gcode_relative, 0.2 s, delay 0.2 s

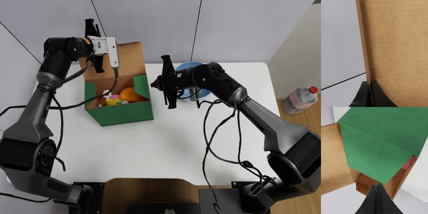R 340 33 284, 29 65 -71, -88 -11 -47, 0. L 481 207 321, 67 -20 -72, -74 -9 -66, 3. Camera 1 -3 862, 41 3 -91, 0 -100 -4

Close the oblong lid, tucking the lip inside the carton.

T2 G91 G1 X-7.3 Y-0.9 Z2.4 A0.6 B-2.4 C-0.3 S0.0
